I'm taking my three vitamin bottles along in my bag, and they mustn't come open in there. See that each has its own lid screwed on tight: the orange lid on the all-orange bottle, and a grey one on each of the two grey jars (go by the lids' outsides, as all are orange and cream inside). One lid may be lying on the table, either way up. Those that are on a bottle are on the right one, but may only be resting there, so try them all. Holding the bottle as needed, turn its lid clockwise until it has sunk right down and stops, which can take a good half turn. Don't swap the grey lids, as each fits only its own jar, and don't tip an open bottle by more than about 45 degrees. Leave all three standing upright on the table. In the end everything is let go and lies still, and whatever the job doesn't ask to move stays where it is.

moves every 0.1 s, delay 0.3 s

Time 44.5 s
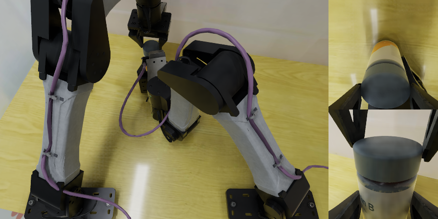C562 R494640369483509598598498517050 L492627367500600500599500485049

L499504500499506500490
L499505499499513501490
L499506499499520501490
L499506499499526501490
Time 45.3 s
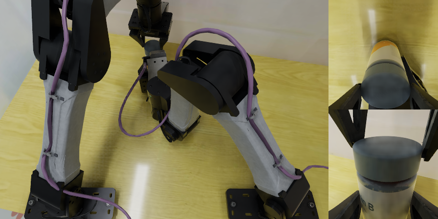C562 R495640370486508599599497514050 L493627367502600499598498481049

R497500499
R497500499 L499501500500492501490
R497500499 L497501500500483501490
R497500499 L498501500500475501490
L499501500500469500490
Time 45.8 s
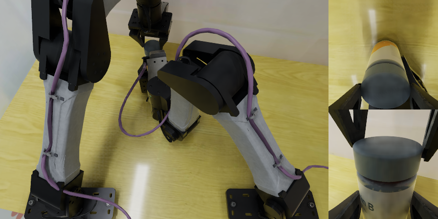C562 R495640370485508598599498515050 L493627367501600499598499482049

L501501501500474499490
L502501501501481499490
L502501501501487499514
L502501501501490499500
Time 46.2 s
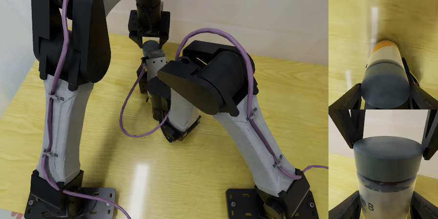C562 R493640369482509598598499519050 L492627367499600499600501497049

L502501501501492499500
L502501501501495499491
L501501501501497499491
L501501501501498499494
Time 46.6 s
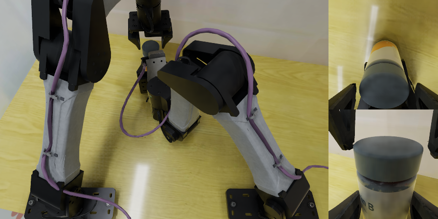C562 R493640369482509598598499519050 L492627367499600499600501508061

hold
hold
hold
hold
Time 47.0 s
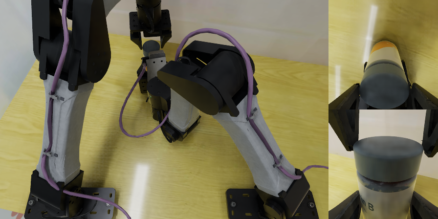C562 R494640369483508598598499518050 L492627367500600499600500510053

L500503500500498500500
L500501500500499500460
L500500500500499500460
L500500500500499500460
L500500500500499500460
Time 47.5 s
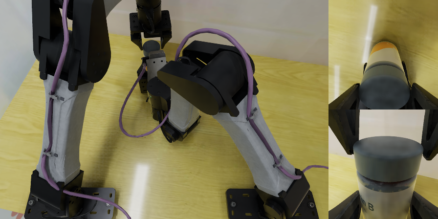C562 R494640369483508598599498517050 L492627367500600499599500511051

L500500500500499500460
L500501499500502500490
L500502499499505501490
L500503499499512501490
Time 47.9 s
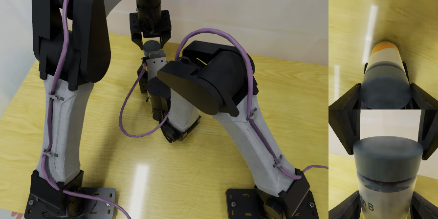C562 R494640369483508598599498517050 L492627367500600499599500511049

L500504499499519501490
L500503499499525501490
L500503499499528501490
L500504499499530501490
L499503499499531501490
L499503498499532501490
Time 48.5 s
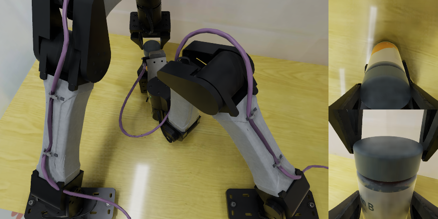C562 R494640369484508598599499516050 L492627367500600499600500500049

R498500500 L498504498499536502490
R495500499500497501490 L500500500500500500490
R494500499500496501490 L500500500500500500490
R494500499500496501490
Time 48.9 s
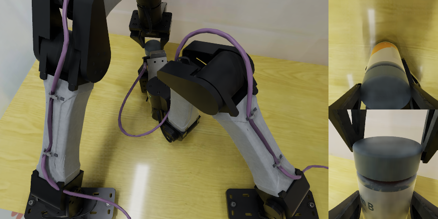C562 R496640370487508599599498514050 L493627367502600500599498486049

R495501499500497501490
R496500499
R497500499
R497500499 L502499501501501500514
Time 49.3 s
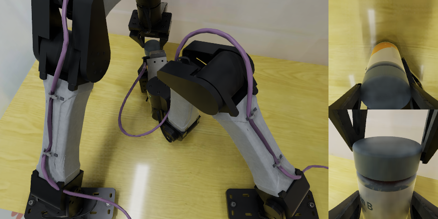C562 R495640370486508599599498515050 L493627367502600499599498485049

R497500499 L502499501501500500508
R497501499500498501532 L501495501502500499508
R500501500500500501532 L500490500
R501501500500500500528 L499481500504500498500
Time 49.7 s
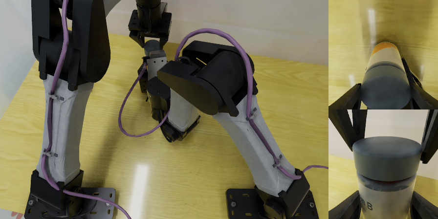C562 R494640370484508598599498517050 L493627368502600500599498485059

R503504500 L499472499506500497500
R504504495498501498500 L493466497507494497512
R505503490497501498500 L488461494507487496512
R507499479496499496500 L480464495507477495507
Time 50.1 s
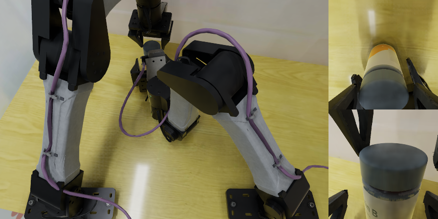C562 R493638370481506598598500519081 L493627368502600500599498485058

R509494470496498496500 L473469498506468494500
R508487459495494495500 L464477497504459494500
R507485452494490494500 L461481495502454494500
R497492455493482494500 L458485491501448494500
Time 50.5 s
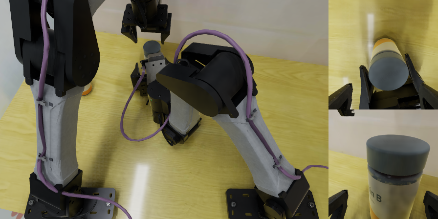C562 R493640366479509597598498521081 L490620366504600505600496496069

R486502462491476494500 L456485490502444493500
R471511472491470495500 L453488488502440493500
R461516475490465496500 L452489488503438494500
R454515479490461498500 L452491488503437494500
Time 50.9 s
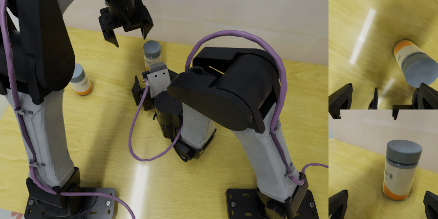C562 R491634350462514591592496539081 L476618362505600506589493545069

R451512484491460500500 L453493487504437495500
R451510488492459501500 L454494487504438495500
R454515487492458501500 L455494487505440496500
R462521488492460499500 L457494487505444497500
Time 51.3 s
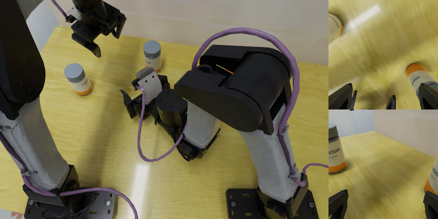C562 R479636345435519574575500566081 L463617358505600508553490584069

R468522489492463498500 L459496487505448498500
R475518492494469499500 L466496488505455499500
R481515495495475499500 L471496488504461500500
R490512500497485499500 L482496488501473500500
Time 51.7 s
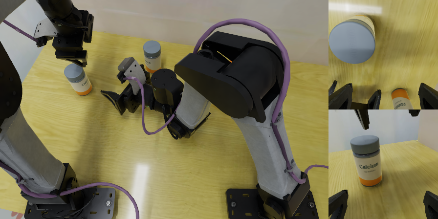C562 R463634345411514543544507590081 L450618353503599512499488599069

R496508505499494499500 L490496486498482499500
R501508505 L495495488498489499500
R503509505498502497500 L497495489498493500500
R504511505498502497500 L497495490499496500500
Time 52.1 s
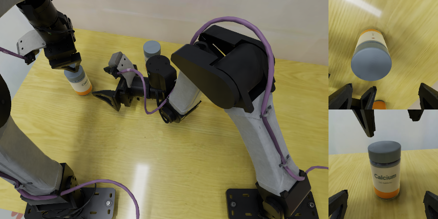C562 R456634345403510520521508598081 L443619351500599513465488593069

R505511505498503497500 L497495490499497500500
R505511505498503497500 L497494491
R505510506498503497500 L497494492
R505511506498503497500 L498494492
